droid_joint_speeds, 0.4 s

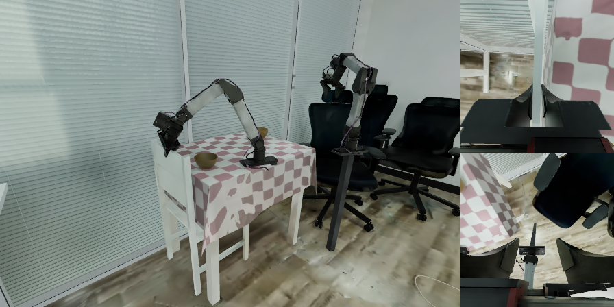R joints -11 85 109 -87 -5 -10, 272 -353 309, 47 0 -88, 1 -100 1, 87. L joints 82 117 82 -25 37 49, 140 765 56, 64 32 -70, 41 -91 -4, 16. Camera -967 801 434, 89 -31 -33, -32 -95 1

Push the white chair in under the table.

[0.00, 0.00, 0.00, 0.00, 0.00, 0.00, 0.00, 0.06, -0.03, -0.07, 0.02, -0.01, -0.10, 1.00]
